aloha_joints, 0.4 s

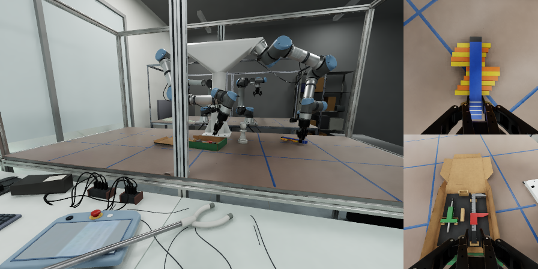R joints 25 -17 59 -114 102 -193, 422 50 94, -7 -39 -92, -98 19 -1, 30. L joints -38 -61 -96 -154 -117 68, 238 699 28, -2 -2 -100, -76 65 0, 31. Camera 1688 256 341, -95 -23 -20, -24 97 0
[-0.656, -1.067, -1.669, -2.693, -2.043, 1.181, 0.36, 0.442, -0.292, 1.036, -1.992, 1.788, -3.372, 0.34]

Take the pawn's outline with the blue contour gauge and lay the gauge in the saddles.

[-0.748, -0.998, -1.792, -2.599, -2.102, 1.261, 0.00, 0.442, -0.292, 1.036, -1.992, 1.788, -3.372, 0.34]
